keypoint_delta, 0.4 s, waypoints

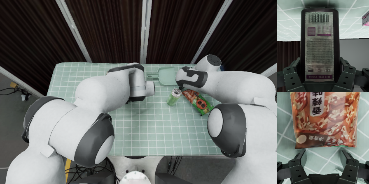R 324 870 442, -9 99 10, -82 -2 -57, 59. L -218 790 340, -95 30 0, -1 -2 -100, 59. Camera 888, 2 91 41, 100 -2 0

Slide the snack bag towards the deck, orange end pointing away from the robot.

R553492442517498498495501518 L500508502502502541501500461
